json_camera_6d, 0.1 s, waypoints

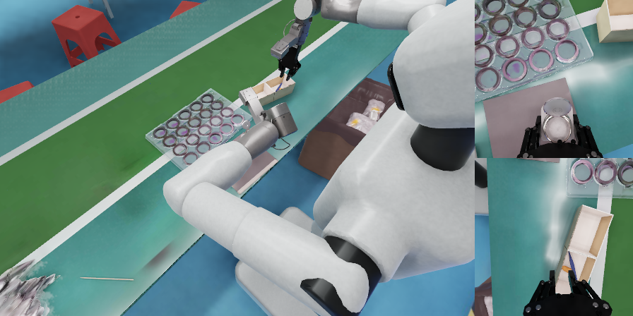R 192 -330 1016, -14 65 75, -75 -56 35, 22. L 47 -70 926, -24 9 97, 88 -41 26, 50. Camera 821, 0 -53 -85
{"right": {"position": [0.192, -0.330, 1.016], "rotation": [-0.644, 0.515, -0.566, -0.752, -0.561, 0.346], "gripper": 0.022}, "left": {"position": [0.047, -0.070, 0.926], "rotation": [-0.418, -0.908, -0.018, 0.875, -0.408, 0.260], "gripper": 0.050}}

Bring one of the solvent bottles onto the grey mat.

{"right": {"position": [0.193, -0.330, 1.016], "rotation": [-0.642, 0.514, -0.569, -0.753, -0.561, 0.343], "gripper": 0.023}, "left": {"position": [0.048, -0.069, 0.927], "rotation": [-0.418, -0.908, -0.015, 0.876, -0.408, 0.258], "gripper": 0.070}}
